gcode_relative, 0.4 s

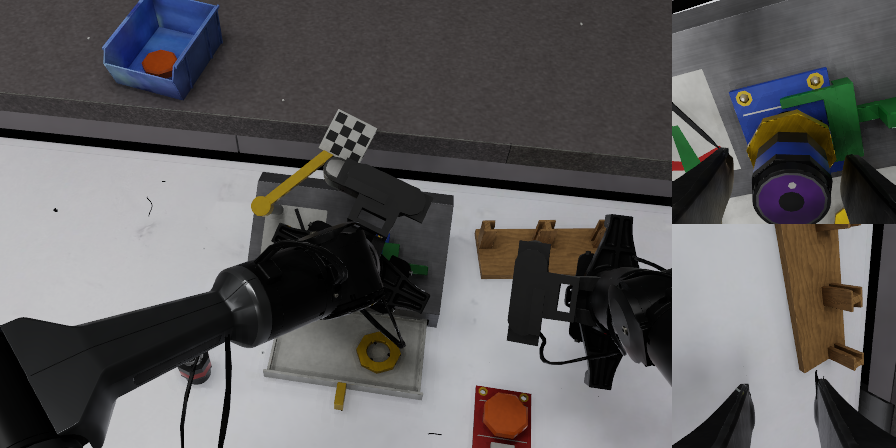R 429 -232 112, 57 1 -82, 82 1 57, 31. L 429 6 105, 57 2 -82, -23 -95 -18, 56. Camera 18 -46 758, 57 10 -81, 18 -98 0

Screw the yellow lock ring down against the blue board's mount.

T1 G91 G1 X0.0 Y0.0 Z0.0 A0.0 B0.0 C0.0 S29.6
T2 G91 G1 X-0.6 Y-0.2 Z1.4 A-2.0 B0.0 C1.9 S29.5
